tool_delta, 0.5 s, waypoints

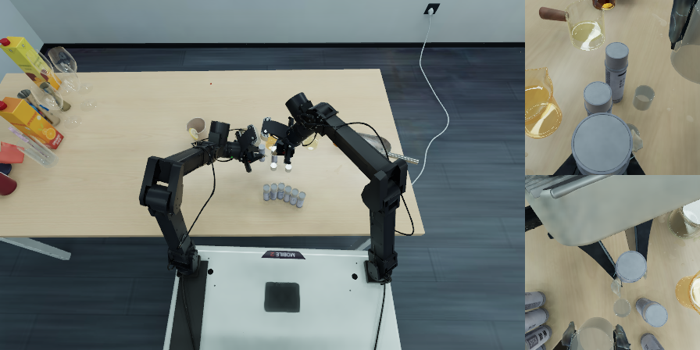R 33 794 513, -55 84 5, 14 3 99, 25. L -16 861 544, 84 50 22, 27 -2 -96, 23. Camera 957, -1 88 47, 100 1 0

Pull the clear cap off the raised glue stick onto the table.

R478503498478502529475 L457470517514499492477
